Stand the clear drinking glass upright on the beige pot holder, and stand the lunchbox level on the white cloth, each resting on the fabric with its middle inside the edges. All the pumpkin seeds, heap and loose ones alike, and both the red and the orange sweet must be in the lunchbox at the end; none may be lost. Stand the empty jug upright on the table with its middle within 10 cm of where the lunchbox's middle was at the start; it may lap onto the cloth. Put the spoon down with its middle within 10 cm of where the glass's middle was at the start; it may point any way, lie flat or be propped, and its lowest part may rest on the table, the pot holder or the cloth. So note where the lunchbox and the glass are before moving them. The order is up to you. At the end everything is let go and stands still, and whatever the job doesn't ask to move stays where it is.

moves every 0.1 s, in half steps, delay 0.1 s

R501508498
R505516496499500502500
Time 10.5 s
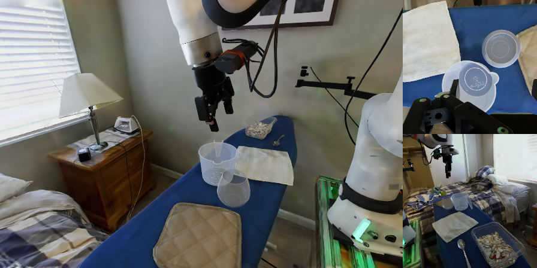C524 R514551375529595509448523418090e610459352

R510540492499502509500
R514560487497504515500
R526586479493510524500
R537602474493514532500
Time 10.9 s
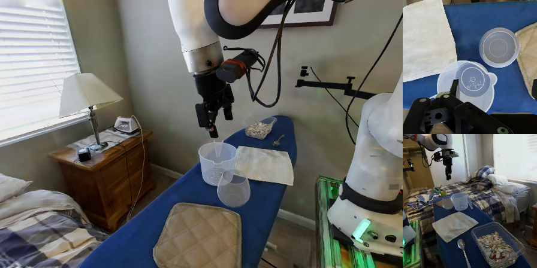C524 R514559374525597507446519418090e612459351

R547608474492516536500
R551606475493516539500
R549590478495514533500
R544576482495510528500
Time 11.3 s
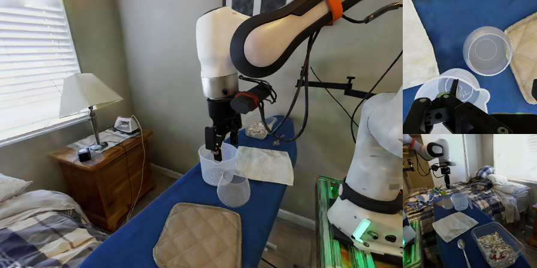C524 R518574371511599501439508421090e618459348

R533550487498506520500
R521532490499504516500
R512512494498502511500
R505502496497502508500
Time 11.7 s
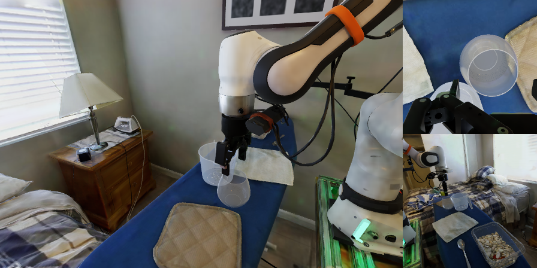C524 R523584369502600501436502423090e623460346

R502496497498500506500
R502494497
R502494497
R502492497
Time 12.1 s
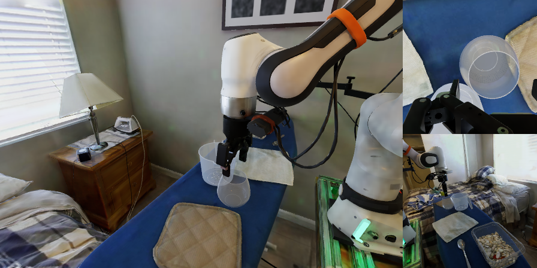C524 R523584369501600500436501424090e624460346

R502494497
R501496498
hold
hold
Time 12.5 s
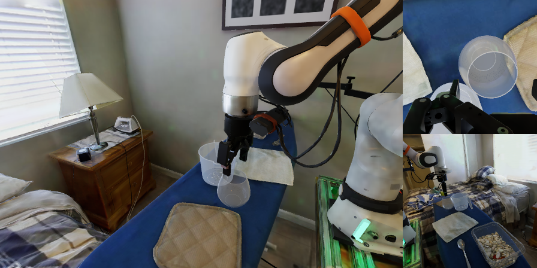C524 R523583369500600500436500423090e625460346

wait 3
R498508499
R498516499
R500536500
R498556499
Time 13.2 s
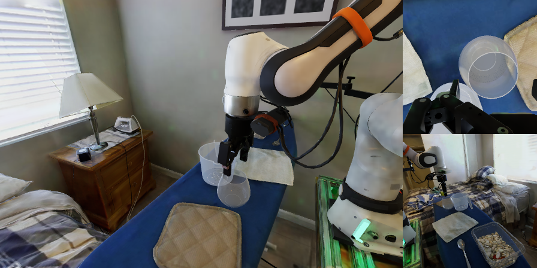C524 R523584369499600500436499423090e625460346

R498564499
R498564496
R496550495
R493536495
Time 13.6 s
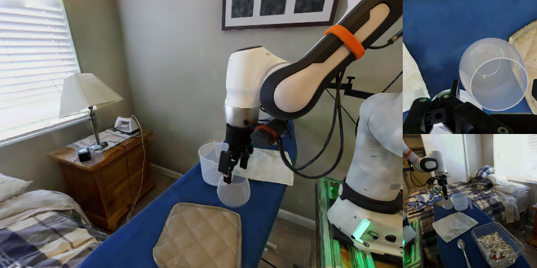C524 R524593369499600500436499423090e621460348

R493522495
R495514497
R495510497
R495508497
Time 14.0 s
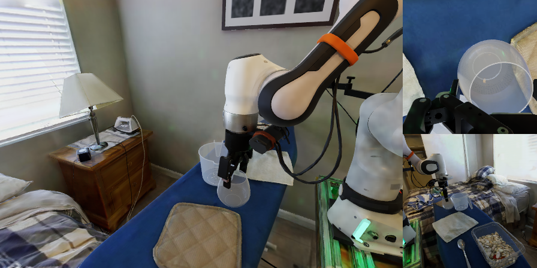C524 R524595369499600499436499423090e618459349

R497508498501500498460
R497506498501500498460
R497506498501500498460
R497508498501500498460
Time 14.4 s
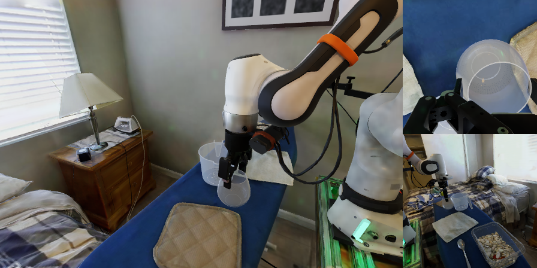C524 R523595369499600499436499423082e618459349

R498508499501500498460
R499508502499502497460
R499508502
R501508503
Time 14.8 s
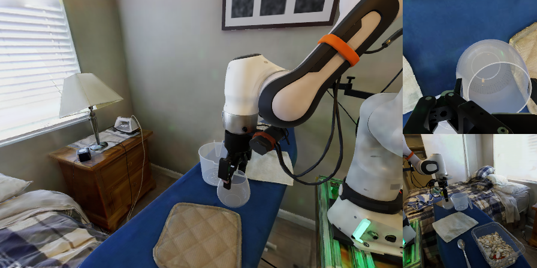C524 R523595368499600500437499423082e618459349

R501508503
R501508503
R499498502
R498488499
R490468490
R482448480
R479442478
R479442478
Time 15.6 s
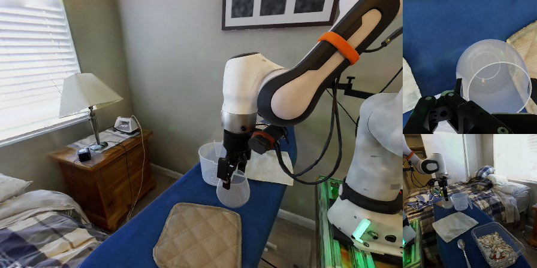C524 R522593367500600499436499423082e618459348

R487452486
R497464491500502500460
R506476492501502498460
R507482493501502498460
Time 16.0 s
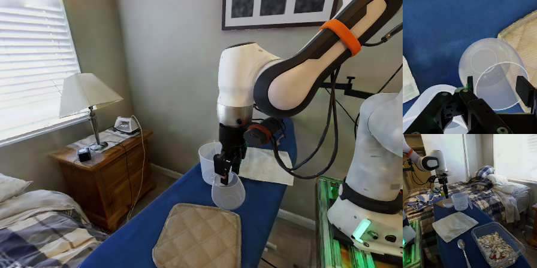C524 R519589366499600500436499423048e619459348

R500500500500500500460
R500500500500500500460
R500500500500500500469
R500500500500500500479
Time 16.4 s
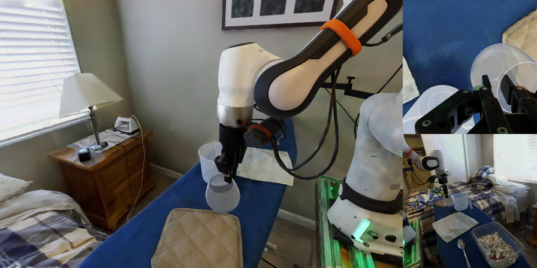C524 R519589365499600500436499423016e618459348

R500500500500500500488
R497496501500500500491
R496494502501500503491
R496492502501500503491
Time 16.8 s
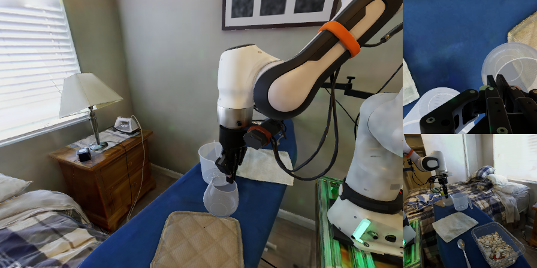C524 R520590365500600499436500423008e618459348

R496492502
R499486504
R503480507
R519474518503500495491
R537472528505500489491
R555476540509500480491
R562482550512500472491
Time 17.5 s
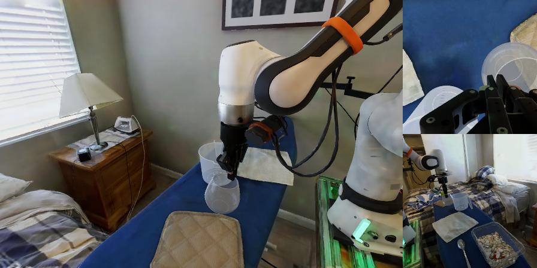C524 R522588367502600501436502423008e620460347

R556496549511500474491
R544508542509502480491
R528512529506502487491
R520514521504502491491
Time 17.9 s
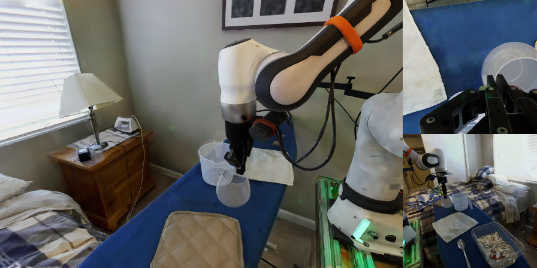C524 R529587373512599505437512423008e621460347

R515512513503500492491
R514512512503500492491
R512508511502500494491
R510506510
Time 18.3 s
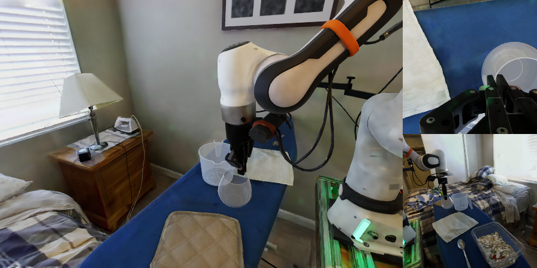C524 R530589373514599506437513423008e620460347

R509506511503502495523
R509504511502502497523
R509504508502500497522
R507504505501500496513
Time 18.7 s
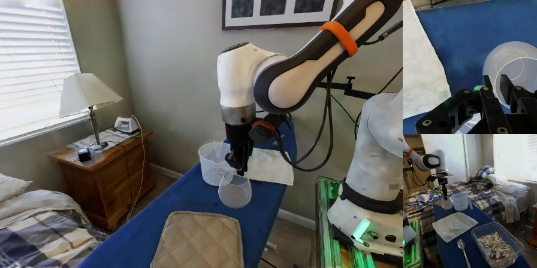C524 R530589374514599506437514424028e619460347

R506504502
R503502499
hold
hold
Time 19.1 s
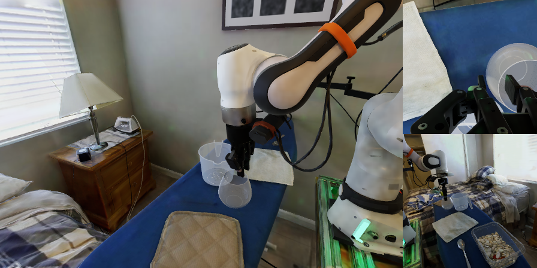C524 R531589375516599507437515424031e619460347

hold
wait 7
R498490499
R498480499
R491462492
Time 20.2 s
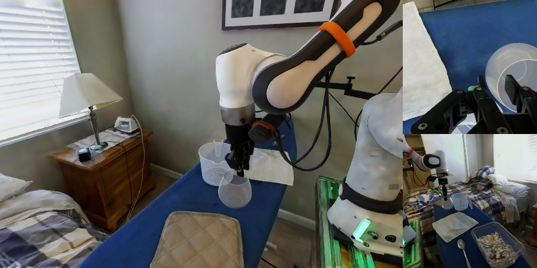C524 R531588374516598506437515424031e619460347

R487448484
R474452453502508504500
R465464425501516506500
R452488382502530508500
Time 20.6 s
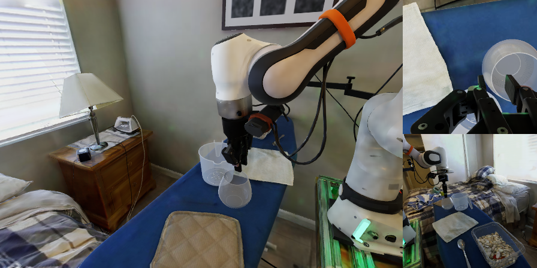C524 R527583372516598508435517426031e619460346

R446506353500540510500
R436526335499554512500
R428542326498564513500
R421558326498570518500
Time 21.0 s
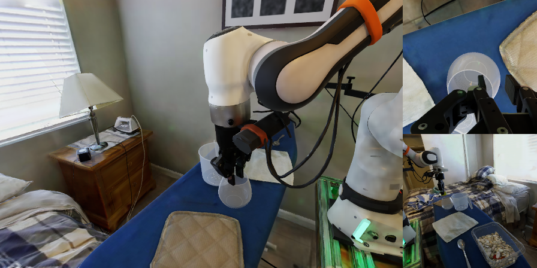C524 R519583350513599508419515443031e615460345

R421570326496574517500
R421578329494574515500
R422582335495574514500
R425578349496564512500
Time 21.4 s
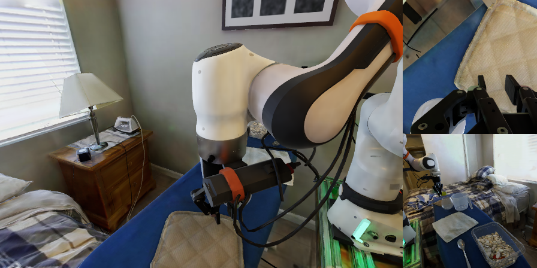C524 R509593326506600507403507476031e601461348

R429572356493556510500
R439562373493544507500
R448554389492536504500
R460542417493524503500
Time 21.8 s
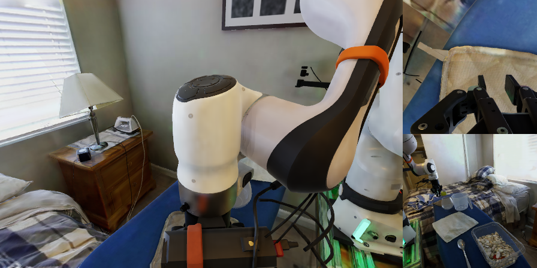C524 R501600310502600507400502499031e585464353

R470532438494516501500
R482520463496508502500
R489512478
R497508486
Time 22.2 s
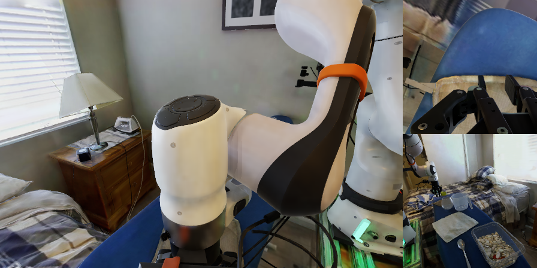C524 R497604302503600504400502507031e575469355

R500504490
R501504491
R501504491
R501504491
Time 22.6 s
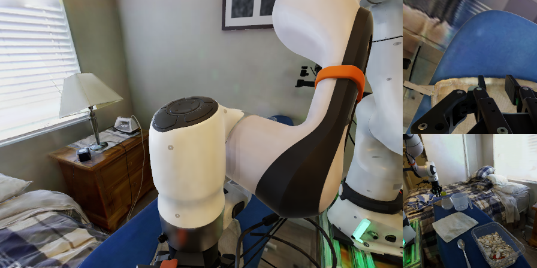C524 R497604302502600504400502507031e574469355

R502502494
hold
hold
hold
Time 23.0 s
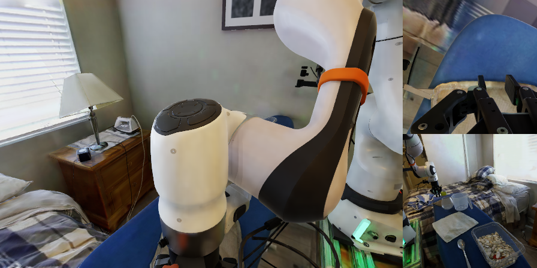C524 R496605300501600504400501507031e574469354

R503502502
R503502502
R503502502
hold
hold
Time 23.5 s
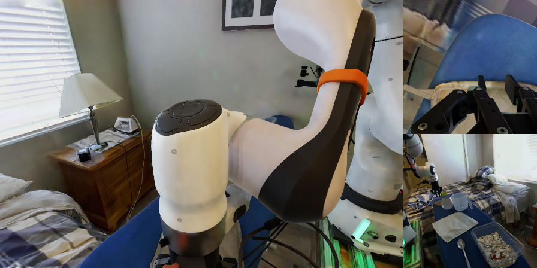C524 R497605301502600504400501507031e574469354

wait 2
R500506500
R501514498
R501534496
R498552492
R500558490
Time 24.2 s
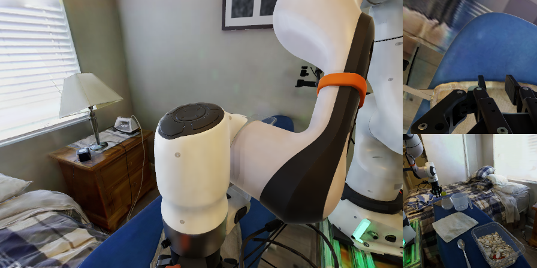C524 R497607301501600504400500507031e573470354

R499558487
R496544499
R490528510
R488514521498504499500
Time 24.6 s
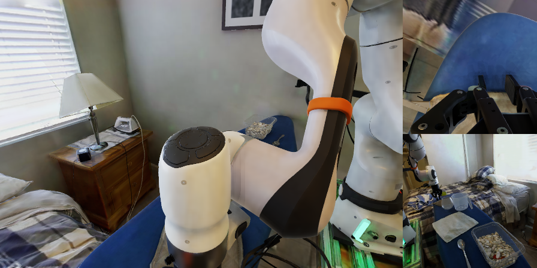C524 R497614301502600504400501508031e569473355

R486506527500506500500
R488502531500508500500
R491502535500512500500
R493502534501512498500
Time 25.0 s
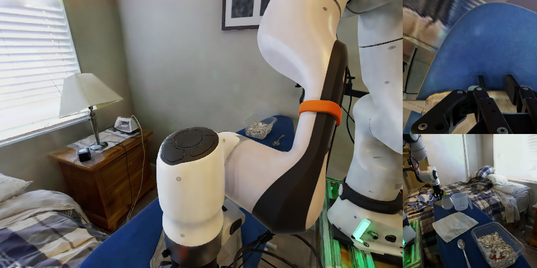C524 R495615305501600504401501511031e568473355

R498502530501510498500
R503502524499506497500
R505502521
R506502516
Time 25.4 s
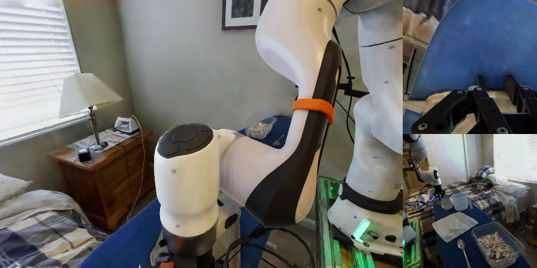C524 R494615307501600504401500514031e568473356

R508502513
R508502510
R509502508
R509502508
R509502508
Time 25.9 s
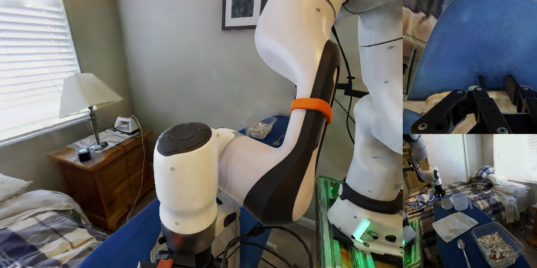C524 R494615308501600504401500515031e568473356

R510502507
R508502506
R508502503
R506502502
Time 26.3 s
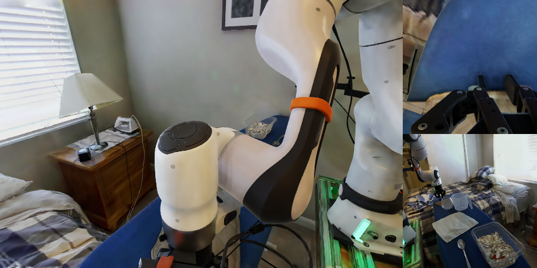C524 R494615309501600504401501515031e569473357

R506502499
R506502499
R506502499
R506502499
R504502498
R504502498
R504502498
R504502498
R504502498
R504502498
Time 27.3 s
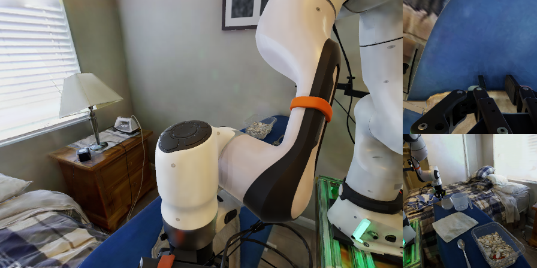C524 R495615309502600504401501515031e569472357

R502494497
R502484494
R501460491
R497436491
R500412517502488501500
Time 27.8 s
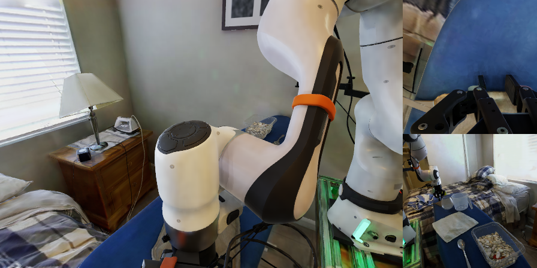C524 R498613308505600503401505515031e572471356

R507396546503478502500
R524392589506464499500
R538396621507452497500
R549400643507440493500
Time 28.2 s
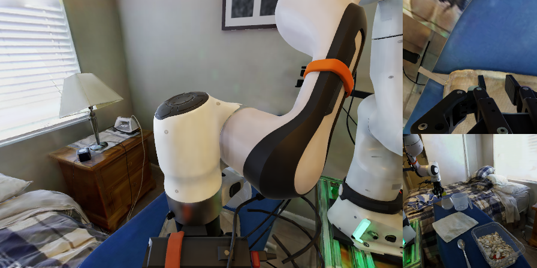C524 R502602316511599503401511500031e582466355

R557404653508430491500
R560408656510424490500
R562410657510422490500
R559416655508424488500
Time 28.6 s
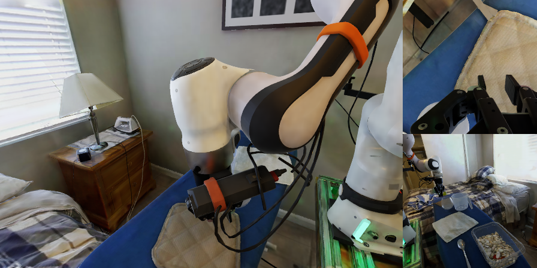C524 R514592339519598511409522464031e599461350

R557420651507428490500
R548432638506438492500
R542444629506446495500
R532458612508456498500
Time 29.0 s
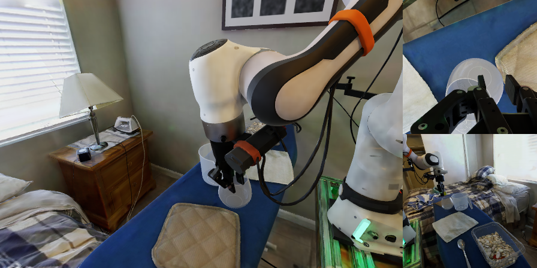C524 R525585359523596517428529437031e611460346

R524470599509466501500
R512476574509476504500
R497480557508482506500
R484480537506488509500
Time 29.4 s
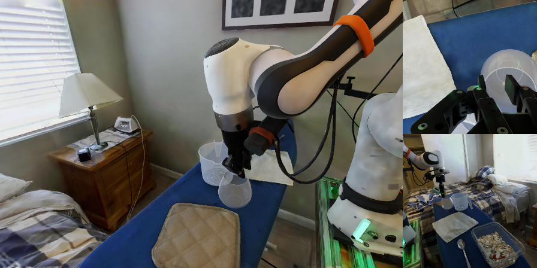C524 R531585369525595521437532429031e617460344

R475478526508490510500
R470478523506492512500
R468478522506494512500
R466478521506494512500
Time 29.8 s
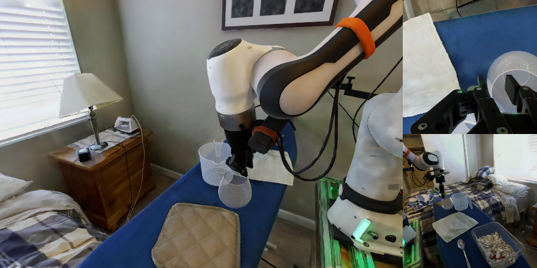C524 R532585370525594521439532427031e618460344

R466478521506496512500
R473480515505496511500
R480484508503498507500
R489490502
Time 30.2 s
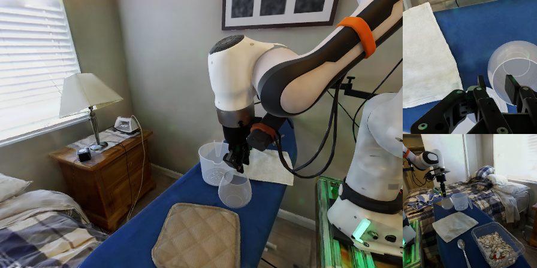C524 R529582373520595524439531427031e619460343

R494496498
R497500498
R498502496
R498502496
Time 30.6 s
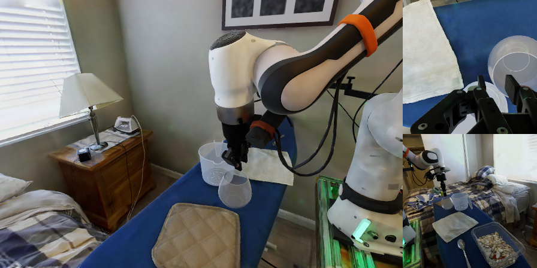C524 R528582373519595524439531427031e620460343

R499502494
R501502496
R499504497
hold
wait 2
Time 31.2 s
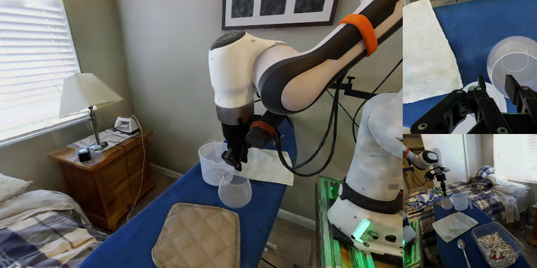C524 R528582373519595524439531427031e620460344

hold
hold
hold
hold
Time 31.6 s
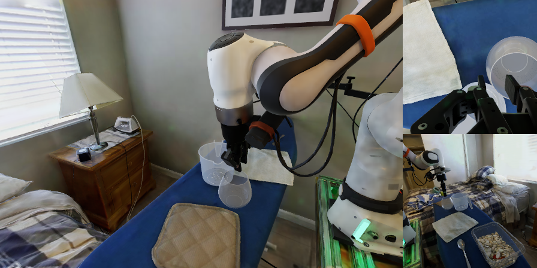C524 R528582373520595524439531427031e619460344

hold
R503504502
R505512503
R509530508
R513548514
R513558516
R513560516
R511546515
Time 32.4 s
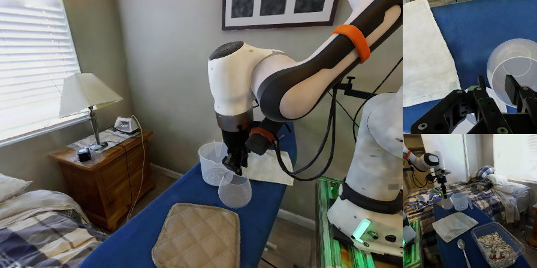C524 R529587374520595524440531426031e616460345

R508534513
R505522511
R503514509
R503510509
